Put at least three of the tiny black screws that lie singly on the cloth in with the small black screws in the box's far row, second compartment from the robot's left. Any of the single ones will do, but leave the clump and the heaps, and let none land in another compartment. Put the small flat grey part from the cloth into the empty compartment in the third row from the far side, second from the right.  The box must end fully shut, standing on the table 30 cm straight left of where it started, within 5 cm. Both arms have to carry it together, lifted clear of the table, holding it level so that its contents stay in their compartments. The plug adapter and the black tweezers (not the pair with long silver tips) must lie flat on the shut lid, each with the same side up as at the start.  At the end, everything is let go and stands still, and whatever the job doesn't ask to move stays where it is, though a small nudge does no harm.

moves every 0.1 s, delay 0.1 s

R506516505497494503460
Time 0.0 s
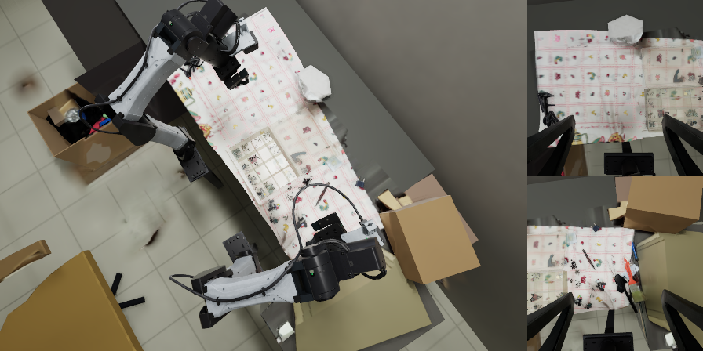C579 R549675245543587524548501412099 L480678366539589522549501413098

R512532509493488506460
R519551515489481510460
R522561520486475512460
R522564522485472512466
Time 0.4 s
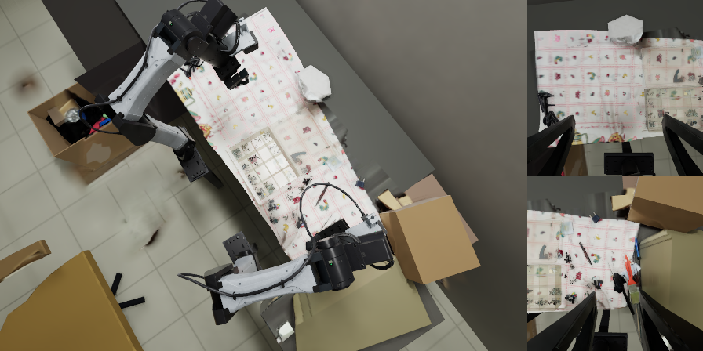C579 R555692249527594520562499422023 L480678366539589522549501413098

R522565521485470511486
R522564519485470511500
R522564518484469510500
R521564517485471509500
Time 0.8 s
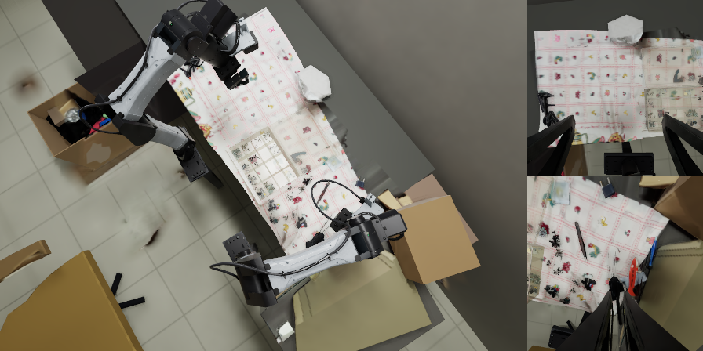C579 R561712255508599513580501440015 L480678366539589522549501413098

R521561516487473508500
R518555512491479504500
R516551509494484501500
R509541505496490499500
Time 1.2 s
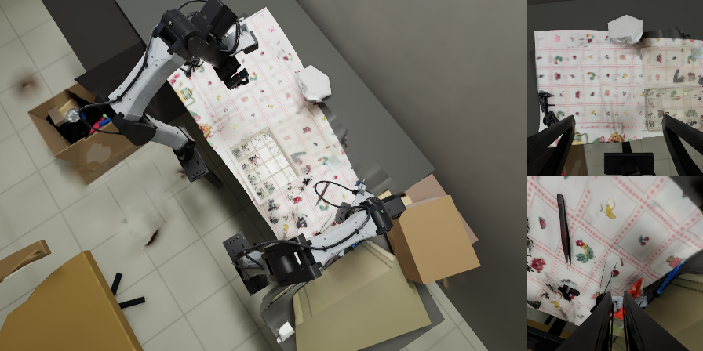C579 R568733259499600503591502459015 L480678366539589522549501413098

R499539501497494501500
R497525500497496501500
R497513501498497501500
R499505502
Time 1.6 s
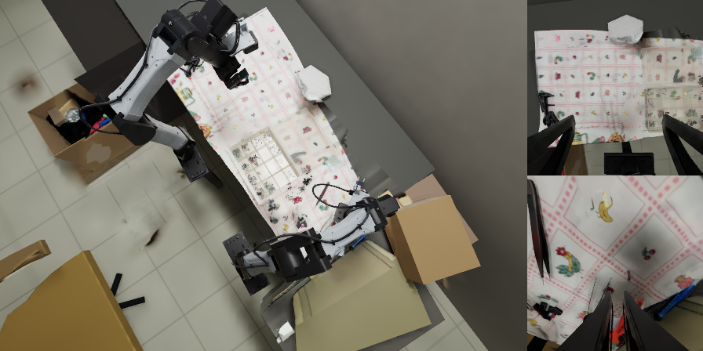C579 R568742259498600501593503463015 L480678366539589522549501413098

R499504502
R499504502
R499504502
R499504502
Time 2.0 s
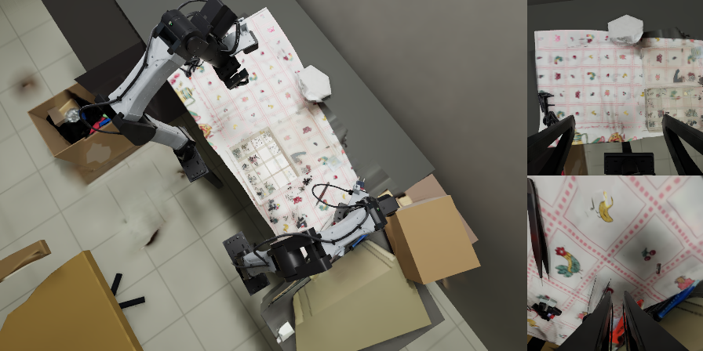C579 R568742260498600501593502464015 L480678366539589522549501413098

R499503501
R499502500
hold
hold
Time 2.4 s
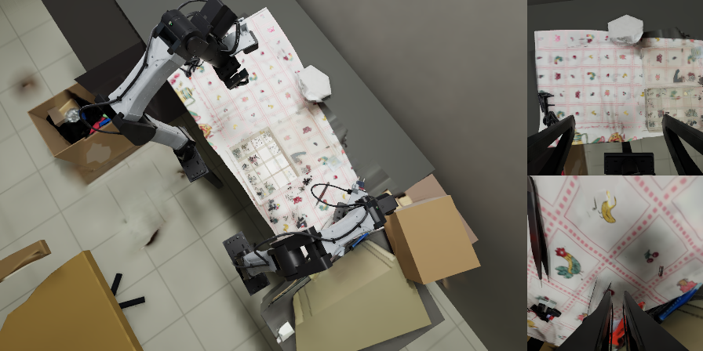C579 R567743260498600500594502465015 L480678366539589522549501413098

hold
R509501498500499500500
R518501497500497500500
R531500495501496499500
R542495494502495497500
R541493490502496497500
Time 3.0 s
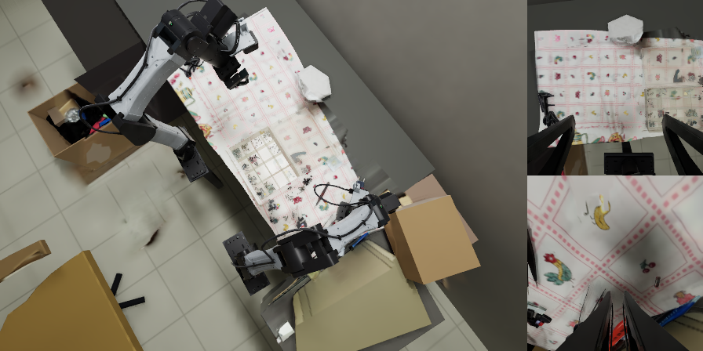C579 R573746260497600500595503469015 L480678366539589522549501413098

R536493490502496497500
R523499494501497498500
R515505496501498498500
R510508497
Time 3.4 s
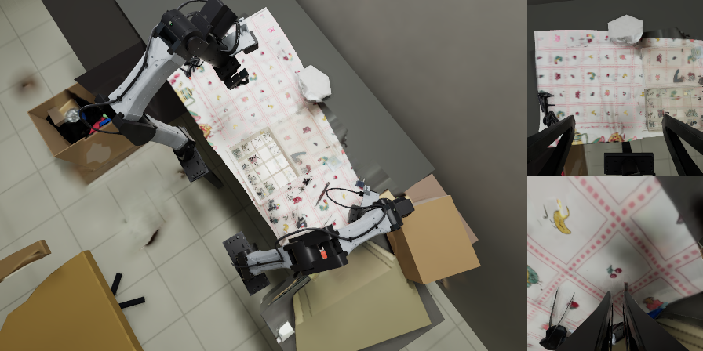C579 R580748258497600500596503474015 L480678366539589522549501413098

R508509496
R505509495
R502510494
R501508493
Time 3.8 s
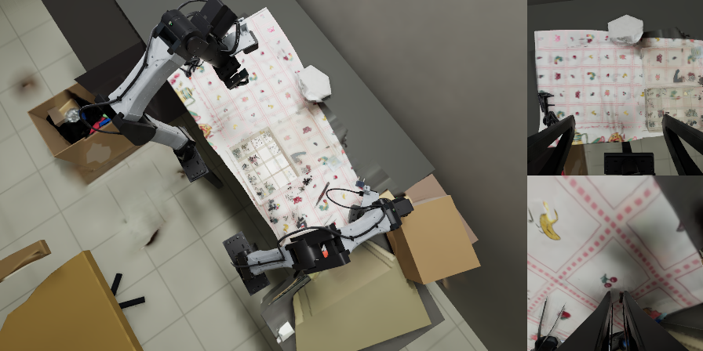C579 R582751259499600501597501475015 L480678366539589522549501413098

R501506494
R501505493
R501505493
R500505493
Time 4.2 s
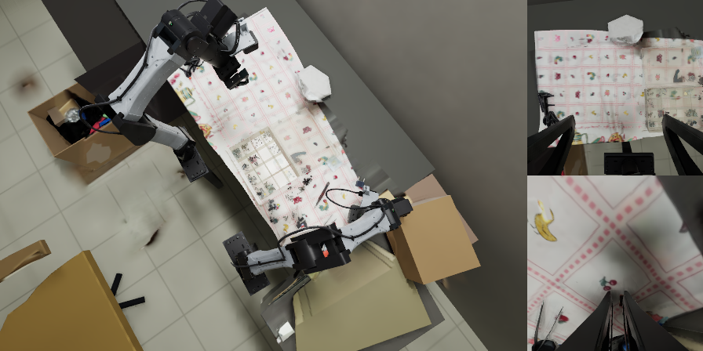C579 R582751259499600501597501475015 L480678366539589522549501413098

R501504493
R501504493
R501504493
R501504493
R500504493
R501503493500502501495
R501503493500502501495
R500503493500502502495
R499503494500502502495
